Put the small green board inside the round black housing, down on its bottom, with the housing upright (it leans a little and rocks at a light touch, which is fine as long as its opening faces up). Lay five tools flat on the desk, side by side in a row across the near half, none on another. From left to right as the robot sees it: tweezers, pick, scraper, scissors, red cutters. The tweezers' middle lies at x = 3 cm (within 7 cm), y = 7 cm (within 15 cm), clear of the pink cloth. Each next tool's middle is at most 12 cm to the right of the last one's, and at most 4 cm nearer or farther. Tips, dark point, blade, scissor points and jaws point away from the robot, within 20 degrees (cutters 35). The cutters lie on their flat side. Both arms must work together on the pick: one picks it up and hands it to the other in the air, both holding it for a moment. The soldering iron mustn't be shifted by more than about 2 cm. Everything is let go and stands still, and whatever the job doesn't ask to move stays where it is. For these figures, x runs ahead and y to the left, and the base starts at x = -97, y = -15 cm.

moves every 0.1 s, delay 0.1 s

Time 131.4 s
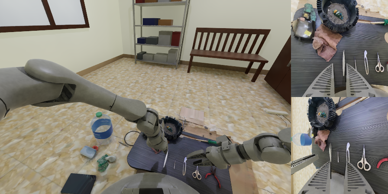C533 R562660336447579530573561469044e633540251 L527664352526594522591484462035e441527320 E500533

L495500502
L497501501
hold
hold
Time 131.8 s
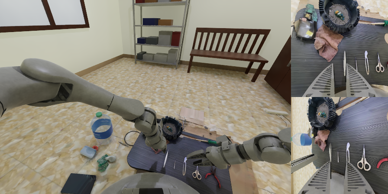C533 R562660336447579530573561469044e633540251 L526664353527594522591483462035e439526320 E500533

hold
hold
hold
hold
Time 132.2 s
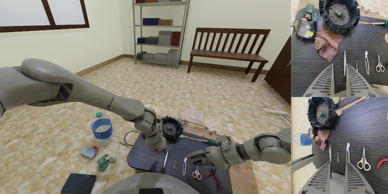C533 R562660336447579530573561469044e633540251 L526664353527594522591483462035e439526320 E500533

hold
hold
hold
hold
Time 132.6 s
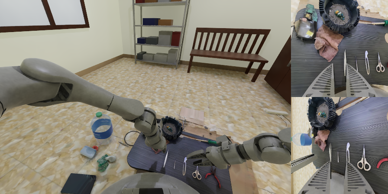C533 R562660336447579530573561469044e633540251 L525664353527594522591483462035e439526320 E500533

hold
hold
hold
hold
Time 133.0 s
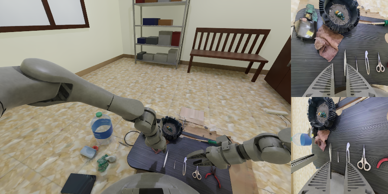C533 R562660336447579530573561469044e633540251 L525664353527594522591483462035e439526320 E500533

done
